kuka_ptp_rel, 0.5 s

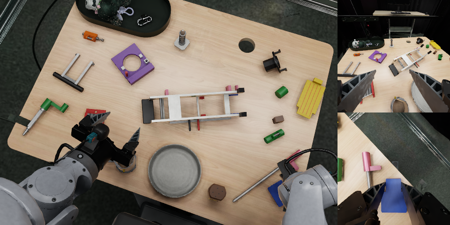R joints -111 -80 87 -103 73 35 -68, 269 -256 16, 18 -17 -97, -70 -72 0, 34. L joints 150 -62 -86 -130 -19 12 12, 249 191 164, 80 -13 -59, -16 -99 1, 78. Camera 93 23 937, 27 9 -96, 33 -95 0

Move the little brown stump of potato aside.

R: PTP_REL {A1 -0.25, A2 0.13, A3 -0.06, A4 -0.23, A5 -0.08, A6 -0.20, A7 0.19}
R: GRIP(44.0)
